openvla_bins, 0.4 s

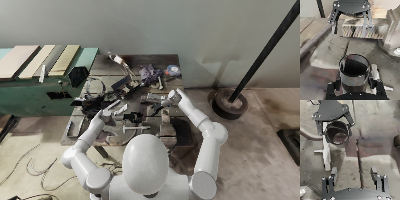R 16 90 1149, -63 44 64, 9 -78 62, 69. L -91 141 1169, 91 8 40, 20 77 -61, 55. Camera 1081, -2 -62 -79

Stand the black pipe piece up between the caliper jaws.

128 128 128 128 128 128 255 120 142 120 121 88 165 53
